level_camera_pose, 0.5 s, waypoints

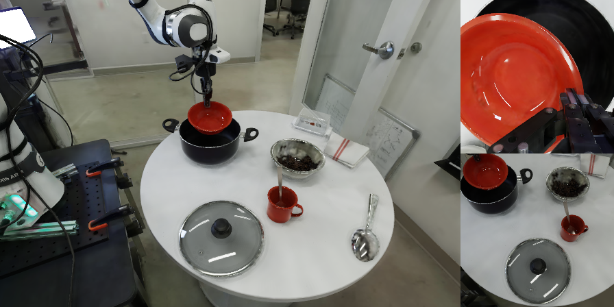R -75 457 848, 2 100 -8, -23 8 97, 4. Camera 649, 2 64 77, 100 -3 0
R481614462502600492477508597004

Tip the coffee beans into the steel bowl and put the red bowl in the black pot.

R483642463502600492477508597000
